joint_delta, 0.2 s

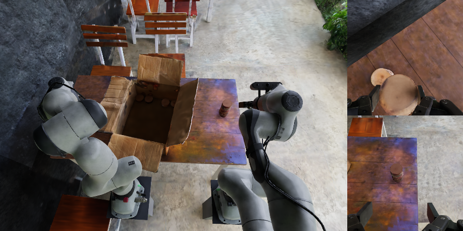R joints -5 -64 -5 -161 -1 126 -10, 356 -338 399, 50 -1 -87, 3 -100 3, 87. L joints 27 4 13 -138 7 157 -21, 430 665 172, 18 23 -96, 81 -58 1, 62. Camera -188 20 1242, 49 2 -87, 5 -100 0

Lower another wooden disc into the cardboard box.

L470386475458527423513478
